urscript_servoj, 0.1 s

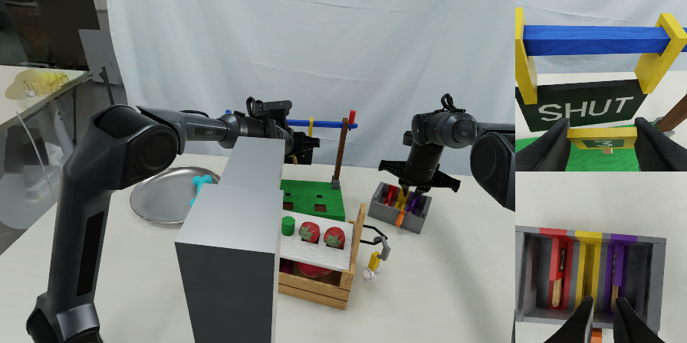R joints -20 123 -94 -11 49 31, 494 -260 97, 34 -11 -93, -32 -95 -1, 13. L joints -35 117 -86 59 17 -80, 524 38 174, 82 -18 -54, -10 -98 17, 44. Camera -176 -22 566, 81 17 -56, 20 -98 0
servoj([-0.3542, 2.1391, -1.6422, -0.1942, 0.8561, 0.5371]) # right
rq_move(221) # right
servoj([-0.6120, 2.0452, -1.5067, 1.0218, 0.2979, -1.3932]) # left
rq_move(142) # left

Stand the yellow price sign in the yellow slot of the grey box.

servoj([-0.2595, 1.9436, -1.4156, -0.3157, 0.5873, 0.4728]) # right
rq_move(222) # right
servoj([-0.4243, 1.8973, -1.3351, 1.1657, -0.2932, -1.4642]) # left
rq_move(174) # left
